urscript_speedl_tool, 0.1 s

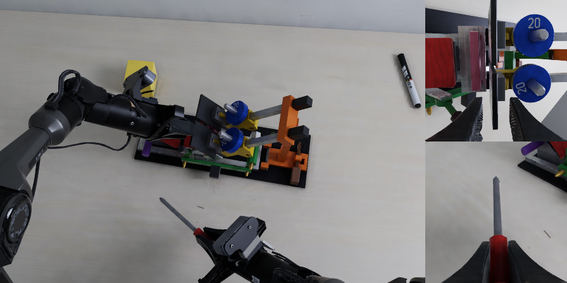R -12 866 189, -72 48 50, 66 24 71, 15. L -55 802 381, 78 63 5, 63 -77 -12, 24. Camera 951, 0 91 41, 100 0 0

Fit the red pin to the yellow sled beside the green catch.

speedl(in_tool([0.022, 0.038, -0.021, -0.42, 0.19, 0.50]), a=5) # right
rq_move(255) # right
speedl(in_tool([0.000, 0.000, 0.000, 0.00, 0.00, 0.00]), a=5) # left
rq_move(191) # left
